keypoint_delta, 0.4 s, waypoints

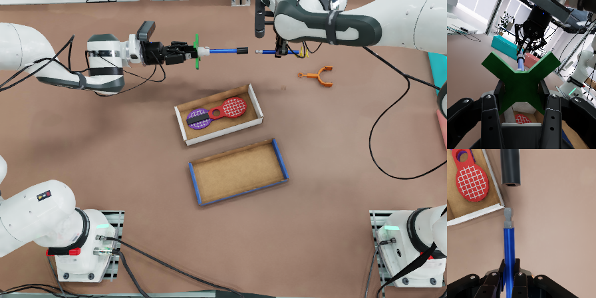R 147 846 631, -5 100 -1, 5 1 100, 13. L -131 838 637, 100 -3 -1, -2 -50 -87, 50. Camera 1036, -4 94 33, 100 4 0

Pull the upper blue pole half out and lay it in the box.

R523496490502500515500500488 L474495496500523533499484463
